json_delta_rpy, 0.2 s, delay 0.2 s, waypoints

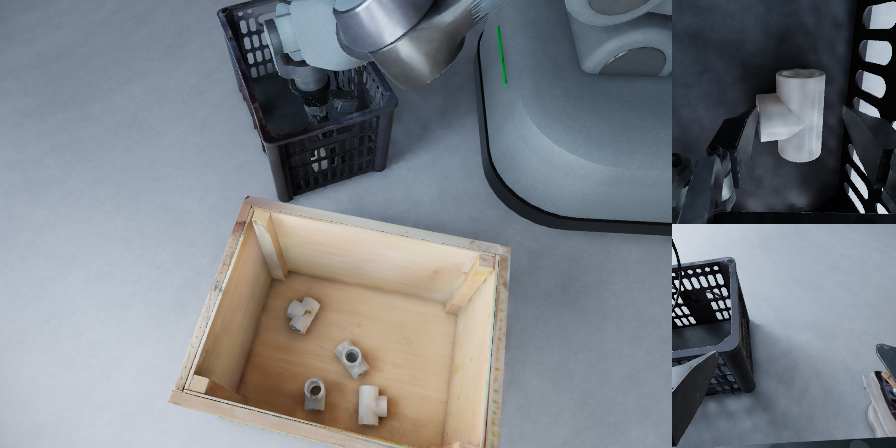R 302 -332 398, 79 21 -57, 27 -96 2, 101. L 377 119 44, -14 17 -98, -39 90 21, 57. Camera 306 713 862, 5 -45 -89, -100 -6 -2

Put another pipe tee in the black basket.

{"left": {"position": {"x": 12.3, "y": -7.6, "z": 52.6}, "rotation": {"roll": -0.5, "pitch": -0.3, "yaw": 0.2}}}
